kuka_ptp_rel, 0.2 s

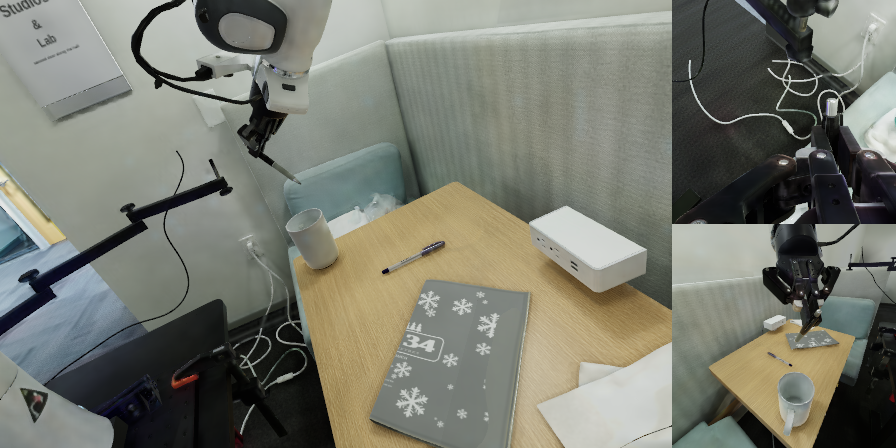R joints 5 15 20 -121 46 114 46, 388 368 310, -49 59 -64, 77 64 0, 11. Camera 375 -363 472, 11 87 -48, 87 -32 -37

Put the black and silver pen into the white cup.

PTP_REL {A1 -0.37, A2 4.74, A3 0.67, A4 1.30, A5 3.16, A6 -1.09, A7 -3.42}
GRIP(0.0)
